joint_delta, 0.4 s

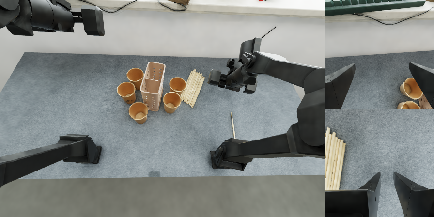R joints -8 89 51 -33 2 5, 322 -302 58, 33 -9 -94, -24 -97 1, 19. L joints 0 71 74 -44 1 0, 354 247 286, 75 -2 -66, -2 -100 1, 86. Camera -27 -2 546, 41 -3 -91, 4 -100 5

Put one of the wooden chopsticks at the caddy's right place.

R662657644509589713501 L500500500500500500501
